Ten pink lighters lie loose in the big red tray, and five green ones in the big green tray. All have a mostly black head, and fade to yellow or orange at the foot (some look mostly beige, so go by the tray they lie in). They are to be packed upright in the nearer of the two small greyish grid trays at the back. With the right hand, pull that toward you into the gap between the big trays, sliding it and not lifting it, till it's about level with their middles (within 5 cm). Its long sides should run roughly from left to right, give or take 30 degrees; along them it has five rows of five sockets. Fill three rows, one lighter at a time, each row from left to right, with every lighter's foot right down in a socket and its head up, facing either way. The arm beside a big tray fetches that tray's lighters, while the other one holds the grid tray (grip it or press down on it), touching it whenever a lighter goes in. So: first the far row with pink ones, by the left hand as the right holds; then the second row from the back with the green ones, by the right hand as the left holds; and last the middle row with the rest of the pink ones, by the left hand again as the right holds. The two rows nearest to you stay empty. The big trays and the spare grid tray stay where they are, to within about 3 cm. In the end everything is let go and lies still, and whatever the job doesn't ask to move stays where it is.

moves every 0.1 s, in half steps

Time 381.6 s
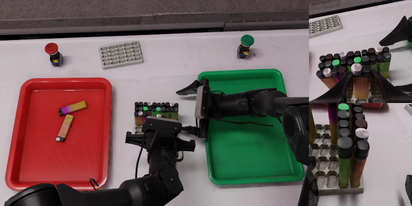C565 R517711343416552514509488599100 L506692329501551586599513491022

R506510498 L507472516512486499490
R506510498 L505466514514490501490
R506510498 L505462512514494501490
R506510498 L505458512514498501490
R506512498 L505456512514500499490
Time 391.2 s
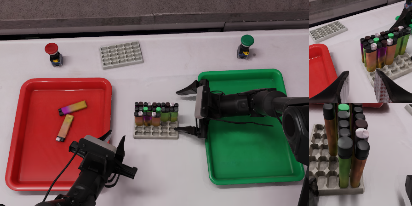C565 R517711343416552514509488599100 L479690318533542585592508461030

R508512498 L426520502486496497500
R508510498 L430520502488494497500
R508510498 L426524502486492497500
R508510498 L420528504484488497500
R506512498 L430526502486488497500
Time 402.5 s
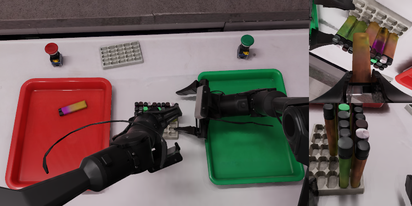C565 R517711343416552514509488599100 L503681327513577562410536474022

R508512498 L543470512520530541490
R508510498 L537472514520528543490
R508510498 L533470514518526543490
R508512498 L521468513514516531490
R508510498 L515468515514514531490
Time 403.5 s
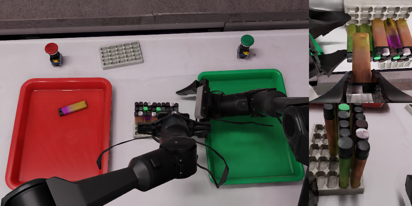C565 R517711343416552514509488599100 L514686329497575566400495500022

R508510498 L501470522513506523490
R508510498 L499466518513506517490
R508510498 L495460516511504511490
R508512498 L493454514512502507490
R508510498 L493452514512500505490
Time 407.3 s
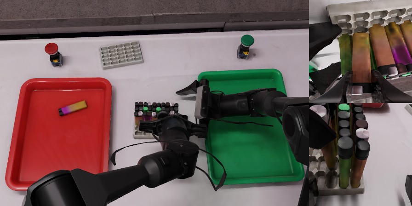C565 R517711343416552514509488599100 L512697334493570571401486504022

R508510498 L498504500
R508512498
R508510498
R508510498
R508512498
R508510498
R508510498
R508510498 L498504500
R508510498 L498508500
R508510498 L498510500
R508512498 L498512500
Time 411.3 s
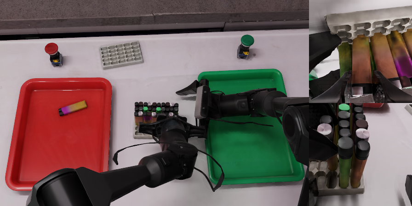C565 R517711343416552514509488599100 L512701334492570571401486504028

R508510498 L500500500500500500505
R508510498 L504494504
R508512498 L504494504
R508512498 L504494504
R508510498 L502484494
R508510498 L501474486
R508512498 L499464476
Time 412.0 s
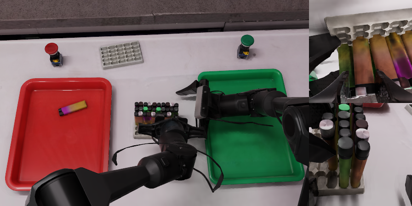C565 R517711343416552514509488599100 L512701334493571570401486504031

R508512498 L500456466
R508510498 L498452458
R508510498 L497452452
R508512498 L486458461492490496500
R508510498 L475466473485480485500
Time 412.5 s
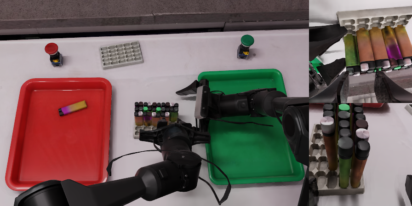C565 R517711343416552514509488599100 L513691326494572569400490501031

R508510498 L463476488479472479500
R508512498 L458480498477468477500
R508510498 L452484507477466477500
R508512498 L447488509477466477500
R508512498 L445492511477464477500
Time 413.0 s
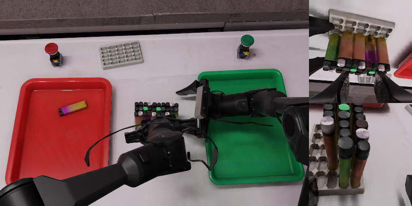C565 R517711343416552514509488599100 L505688326492582557402503481031

R508510498 L443494511477464475500
R508510498 L441498511477464475500
R508512498 L439500513477464475500
R508510498 L435506513477464477500
R508510498 L435508511479462477500
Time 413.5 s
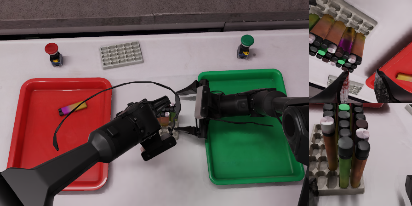C565 R517711343416552514509488599100 L492686329492590542413514453031

R508512498 L435510511479462477500
R508510498 L437512511479462477500
R508510498 L439514513481460475500
R508512498 L441516513481460475500
R508510498 L464514506488428467500
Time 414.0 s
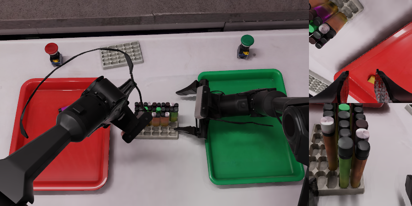C565 R517711343416552514509488599100 L476687333494596528436518425031

R508510498 L488510501494396460500
R508512498 L504508496498370454500
R508512498 L510506499501362452500
R508510498 L514506499503358450500
R508510498 L514504503503358450500
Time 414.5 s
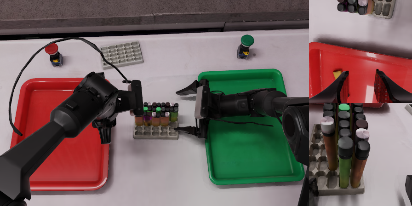C565 R517711343416552514509488599100 L473688331494597524521525405031

R508512498 L514504507505356450500
R508512498 L514504509505356450500
R508510498 L515502511507356450500
R508512498 L517502511507358452500
R508512498 L517502513507358452500
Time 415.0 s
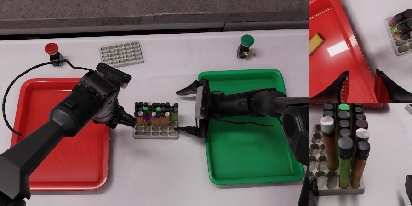C565 R517711343416552514509488599100 L473688330495597523595512471030

R508510498 L513502515507358452500
R508510498 L511504515506358454500
R508512498 L509504515506358454500
R508510498 L495506516500392462500
R508510498 L481508519494424468500
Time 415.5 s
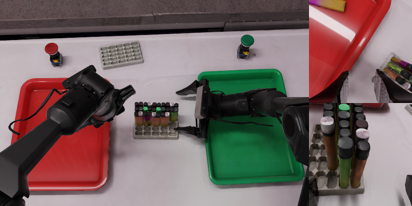C565 R517711343416552514509488599100 L473688331496597523581489558030

R508510498 L465510520489450473500
R508510498 L457514520487458473500
R508512498 L453516517485458473500
R508512498 L451518517486458471500
R508510498 L453522516486460471500
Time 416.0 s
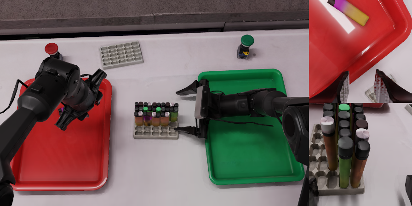C565 R517711343416552514509488599100 L461688335505598517557483580030

R508512498 L455526514486460471500
R508512498 L455530512486462471500
R508510498 L457530512486462471500
R508512498 L459530514486460469500
R508512498 L461530514488460469500
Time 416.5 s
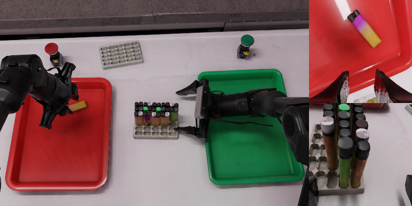C565 R517711343416552514509488599100 L450691338516598513530482594030

R508512498 L463530514488460467500
R508510498 L467530514488460467500
R508512498 L469530514490460465500
R508512498 L473530513490460465500
R508510498 L475528513490460463500
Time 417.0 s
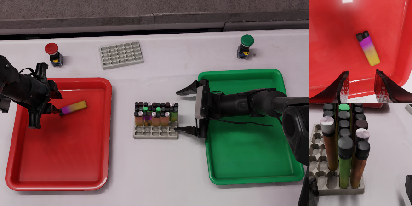C565 R517711343416552514509488599100 L440694340529595513502486599030

R508510498 L479528515492460464500
R508512498 L491522514494470470500
R508512498 L497520512494472472500
R508510498 L499518512496474472500
R508510498 L499518512496472470500
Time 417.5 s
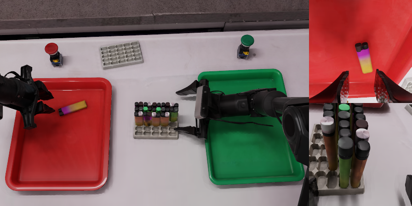C565 R517711343416552514509488599100 L435697341540591515483491598030

R508512498 L503520510496474472500
R508512498 L505520512493476474500
R508510498 L507522512493478476500
R508510498 L507522512495478476500
R508512498 L509516511497482478500
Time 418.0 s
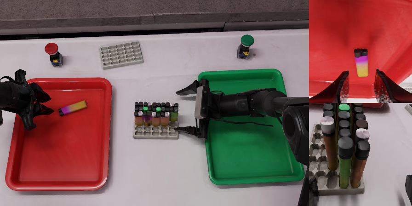C565 R517711343416552514509488599100 L434701342546587517471497596030

R508512498 L511510511497486482500
R508510498 L514506509499490486500
R508512498 L514504509499490488500
R508512498 L514502509499490488500
R508510498 L514502509499490488500
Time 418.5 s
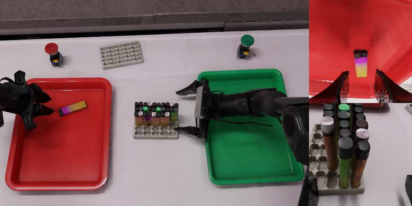C565 R517711343416552514509488599100 L434701343548586517469498595030

R508512498 L512502507501492488500
R508512498 L508500504500494492500
R508510498 L504500502
R508512498
R508512498
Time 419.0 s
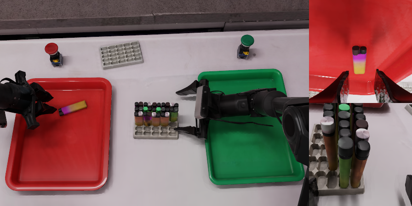C565 R517711343416552514509488599100 L435702343551584519466500594030

R508510498
R508510498
R508512498
R508512498 L512516503500500500504
R508510498 L524530507502500500500
R508510498 L522526507
R508512498 L524526507502500502500
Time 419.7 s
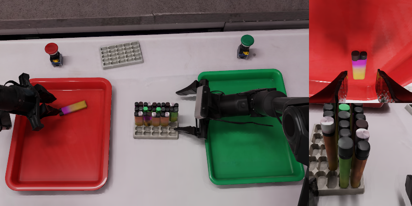C565 R517711343416552514509488599100 L437705344551584520465499594033

R508512498 L522526507
R508512498 L522528507502500502500
R508510498 L516520503
R508510498 L514516503
R508512498 L512514503
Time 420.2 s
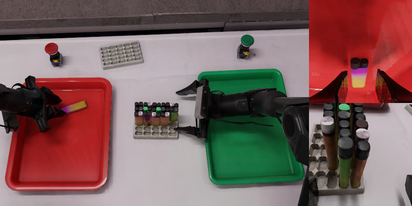C565 R517711343416552514509488599100 L439710345550584521464498593033

R508510498 L512516503498502502500
R508510498 L512516501
R508512498 L512516501
R508512498 L510514503498502500500
R508510498 L508508502
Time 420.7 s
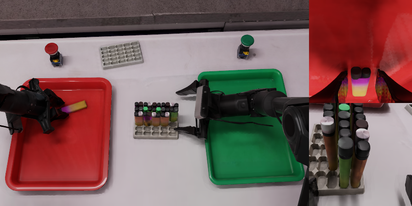C565 R517711343416552514509488599100 L440714345550584520463500593033

R508512498 L508502500
R508512498 L508500500
R508512498 L506500500
R508512498 L506500500
R508512498 L506500500
R508512498 L506500500
R508512498 L506500500
R508512498
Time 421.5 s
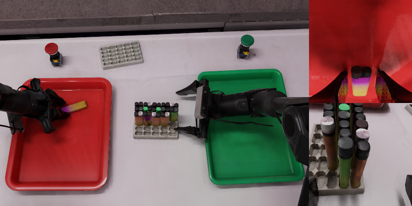C565 R517711343416552514509488599100 L441714345550584520464500593033

R508512498
R508512498
R508512498
R508510498
R508512498 L500500500500502502493
R508512498 L500500500500500502493
R508510498 L498500500500500500486
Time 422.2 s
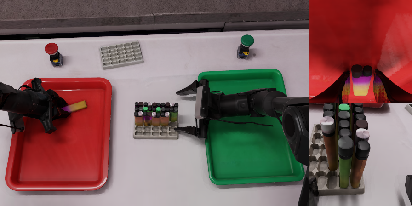C565 R517711342416552514509488599100 L441714345550584519465500594026

R508510498 L496500500500500500486
R508512498 L496500500500500500487
R508512498 L498500500500500500487
R508510498 L498500500500500500493
R508510498 L498500500500500500493
